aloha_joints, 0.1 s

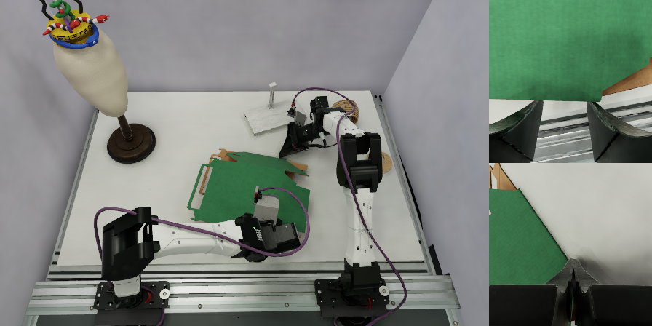R joints 4 143 113 -47 -47 -4, 471 -147 14, 9 74 -66, 27 -66 -70, 0. L joints -79 104 74 -44 -32 -63, 132 -51 71, 57 -12 -82, -20 -98 1, 51. Camera -154 3 952, 53 -1 -85, -1 -100 1
[-1.385, 1.809, 1.283, -0.768, -0.552, -1.106, 0.53, 0.061, 2.500, 1.965, -0.829, -0.820, -0.073, 0.00]

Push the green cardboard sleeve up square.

[-1.296, 1.729, 1.245, -0.711, -0.517, -0.925, 0.52, 0.074, 2.514, 2.006, -0.870, -0.820, -0.068, 0.00]
